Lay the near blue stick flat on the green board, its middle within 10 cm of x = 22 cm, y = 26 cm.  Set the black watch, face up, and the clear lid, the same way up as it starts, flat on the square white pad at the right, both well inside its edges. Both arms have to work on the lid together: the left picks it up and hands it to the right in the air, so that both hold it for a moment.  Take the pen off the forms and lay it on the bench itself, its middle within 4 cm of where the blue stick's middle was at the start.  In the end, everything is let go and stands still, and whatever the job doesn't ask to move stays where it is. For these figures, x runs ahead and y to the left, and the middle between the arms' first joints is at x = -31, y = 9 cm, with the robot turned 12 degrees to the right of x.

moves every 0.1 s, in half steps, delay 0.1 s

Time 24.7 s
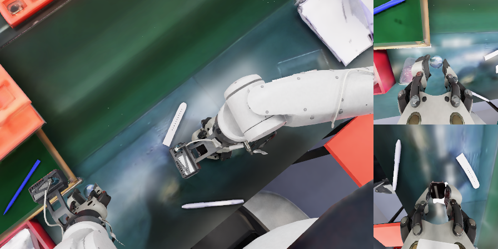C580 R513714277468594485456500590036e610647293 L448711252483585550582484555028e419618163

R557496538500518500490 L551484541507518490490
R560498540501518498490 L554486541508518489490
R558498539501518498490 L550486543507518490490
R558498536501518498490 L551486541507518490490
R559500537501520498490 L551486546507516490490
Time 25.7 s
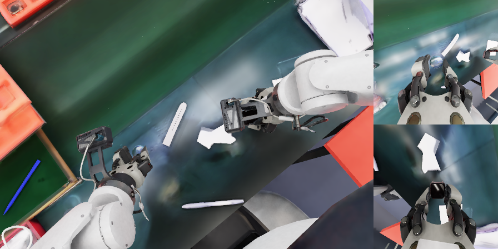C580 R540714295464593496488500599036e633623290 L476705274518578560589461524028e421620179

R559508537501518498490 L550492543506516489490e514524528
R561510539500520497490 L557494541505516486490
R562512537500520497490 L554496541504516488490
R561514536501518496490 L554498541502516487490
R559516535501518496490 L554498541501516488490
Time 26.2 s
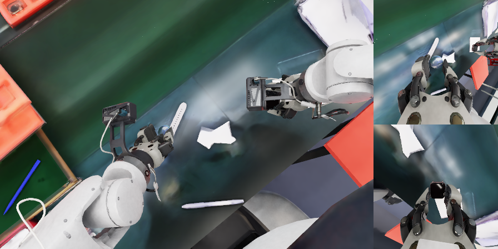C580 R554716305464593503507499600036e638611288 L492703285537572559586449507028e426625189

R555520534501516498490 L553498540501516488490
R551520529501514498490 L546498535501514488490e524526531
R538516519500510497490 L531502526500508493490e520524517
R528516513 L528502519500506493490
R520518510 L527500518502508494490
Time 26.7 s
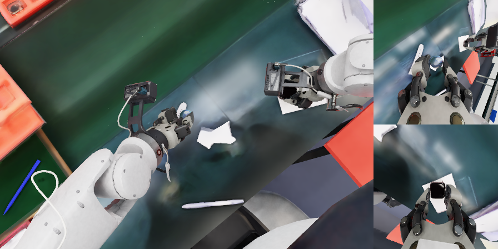C580 R563720310465593507516499599036e639607288 L501703292548568556582443498028e430628196

R518518509498502499490 L521500516501506496490
R512516507 L516500512500504497490
R509512504 L516500509500504497490
R507510500 L512500507
R506510499 L511502506500502497490
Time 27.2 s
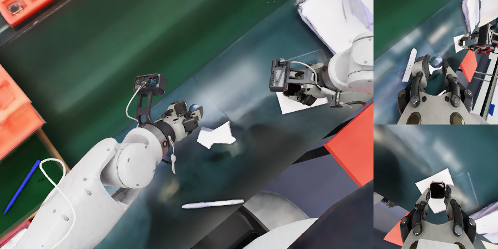C580 R566723313466594507517499599036e639608288 L506702295552566554580441495028e432630200

R504510501 L511502506498502496490
R504510501 L510502507498502496490
R504512501 L510498507500504497490
R501508498 L505500504
R500504497
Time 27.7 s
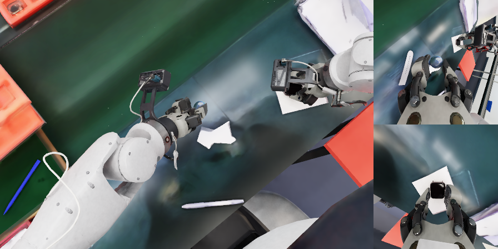C580 R567725313466594507517499599036e639608288 L508703296555565552579439493028e434630201

R498502496
hold
hold
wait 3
R500500500500500500515
R500500500500500500515
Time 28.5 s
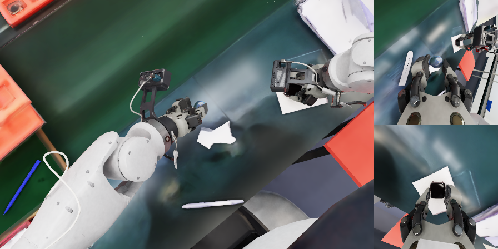C580 R567725313466594506517500599036e639608288 L508703296555565552579439493028e434630202

R498490499502500501513 L506502505
R496480499 L511502508
R487462498504500505500 L522506517
R476446499506502509500 L528510523
R462440497510500517500 L535512527
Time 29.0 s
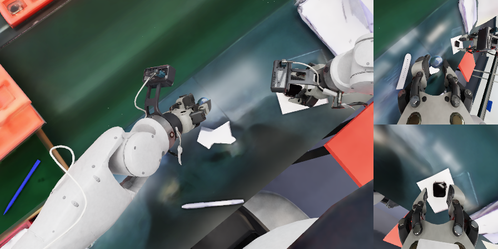C580 R564719311462592508517499598049e639605287 L512703300555565552579439492028e437631205

R455442496514500521500 L535512529
R452450491515498524500 L537512531
R446454489515498524500 L537514531
R443462489513498522500 L535514529e540524520
R438464486512496524500 L534512528e540524517
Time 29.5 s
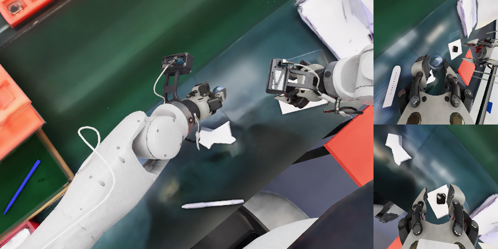C580 R551706310444581519517489598049e640600286 L521706308555565552579439492028e445634212

R437472487512496524500 L524508518
R443480489510498520500 L514506511
R456488492506498515500 L506506505
R462494494504498511500 L504504501
R467500497504500508500
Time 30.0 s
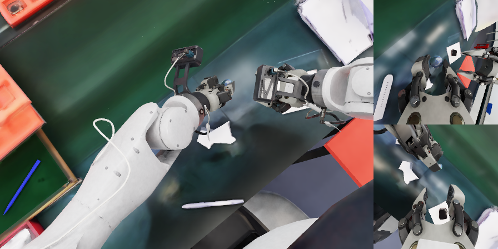C580 R537702308431569524517484597049e639605287 L524707311555565552579439493028e450637215

R472500501504500505500
R476500502504500505500
R479498504504500505500
R485498504
R488500503
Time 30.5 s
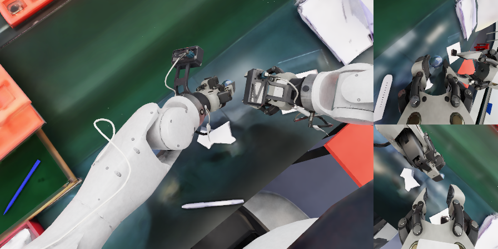C580 R533702307429566524517483597049e639610288 L524708310555565552579439493028e450637215

R488500506
R488500506
R488500506500500503500
R491500506
R495498504
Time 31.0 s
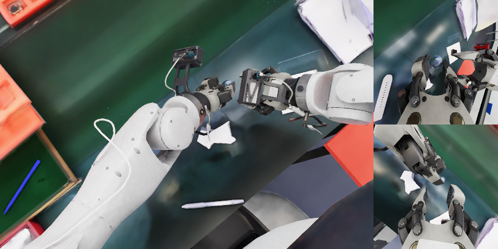C580 R530703308429566524517483597049e638613288 L524708310555565552579439493028e450637215

R498498503
R498498503
R498498503
R499498504
R499498504
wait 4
R493506502
R488514506
R482516507
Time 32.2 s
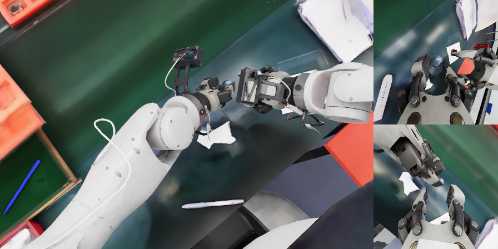C580 R529704309428565525518482597049e637615288 L524708310555565552579439493028e450637215

R482516504
R483512502
R486510502
R488510503
R490508503
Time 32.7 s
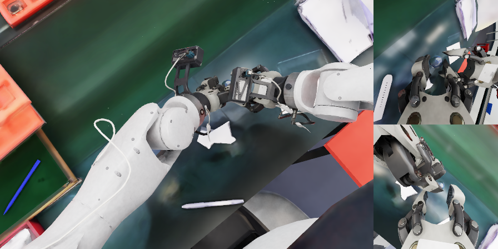C580 R525707310428565525518482597049e635621289 L524708310555565552579439493028e450637215

R490508500
R489508502
R493506500500498500460
R497502500500500500460
R500500500500500500463
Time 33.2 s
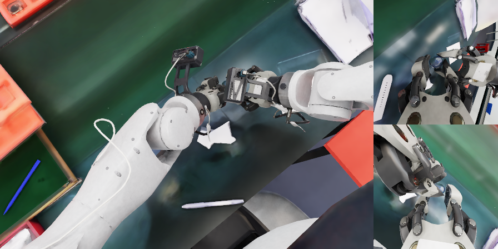C580 R524709311428565525517482597029e634623289 L524708310555565552579439493028e451637215

R498500499500500500471
R498500499500500500471
R500500497500500500471
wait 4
L500500500500500500514
L500500500500500500512
L494494495500500500510
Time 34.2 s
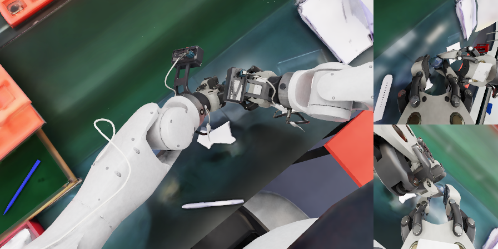C580 R524708311428565525517482597029e634623289 L524708310555565552579439493038e449637214

L490488490
R507502500 L474472481
R512502501 L465460471
R533502503 L455458466
R552504501 L453458462
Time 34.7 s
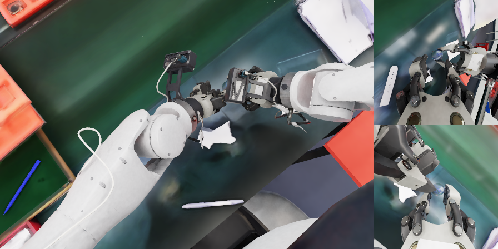C580 R526708311428564525517482597029e636620289 L518701304555565552579439493039e442634208

R570508503 L450462460
R578508503 L450466457e455490443
R580510503 L448472456e459494441
R580510503 L450474457
R582512504 L458480463
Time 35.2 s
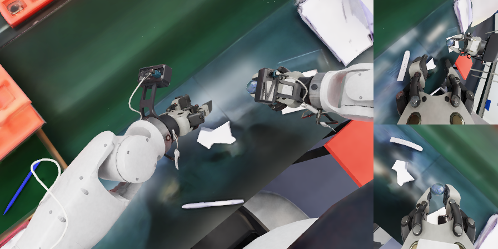C580 R543709310427564524517483597029e639608287 L506693293555565552579439493039e431630197

R582512504 L466484472
R582514504 L482490484
R579516505 L490494493
R579518505 L498496499
R579520505
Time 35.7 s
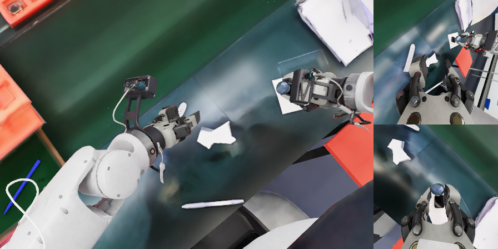C580 R563712311427564525517483597029e640600286 L502692289555565552579439493039e428628191

R575524504
R562526504
R546520502
R533520503
R524522501
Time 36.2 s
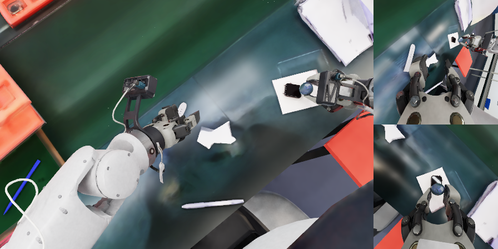C580 R575717312428565525517482597029e640600286 L502691289555565552579439493039e427628191

R520522500
R516518499
R513514500
R510510500
R507510500
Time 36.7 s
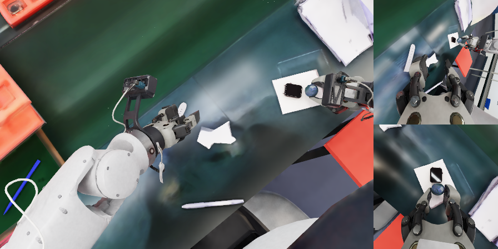C580 R578721311428565525517482597029e640602286 L502691289555565552579439493039e427628191

R507512500
R506514499
R504514501
R502508501
hold
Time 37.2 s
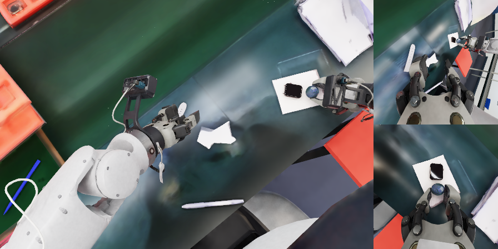C580 R579723312428565525517482597029e640604286 L502691290555565552579439493039e427628191

hold
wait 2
R502500501500500500514
R502500501500500500512
R503490500500500500510
R503482500
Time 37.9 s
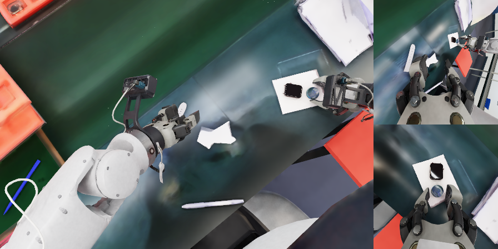C580 R579722311428565525517482597040e640602286 L502691290555565552579439493039e427628191

R510464500
R516448499
R527444498
R530446497
R527460498
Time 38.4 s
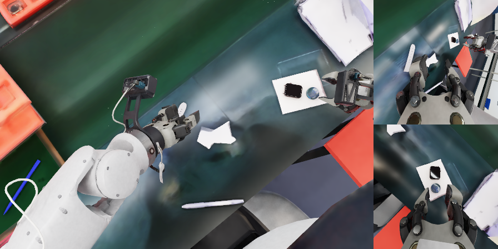C580 R583711311428565525517482597040e639593286 L502691290555565552579439493039e427628191

R518472499
R510486497
R503494500
R500498500
hold
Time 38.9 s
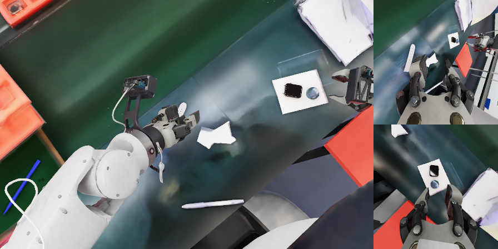C580 R585708310428565525517482597040e639589285 L502691290555565552579439493039e427628191

hold
hold
hold
hold
hold
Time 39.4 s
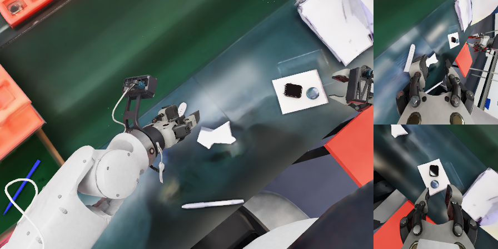C580 R585708310428565525517482597040e639588285 L502691290555565552579439493039e427628191

hold
hold
hold
hold
hold
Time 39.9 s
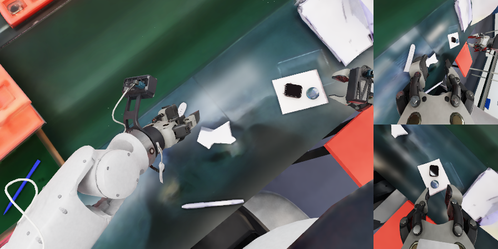C580 R585708310428565525517482597040e639588285 L502691290555565552579439493039e427628191

done
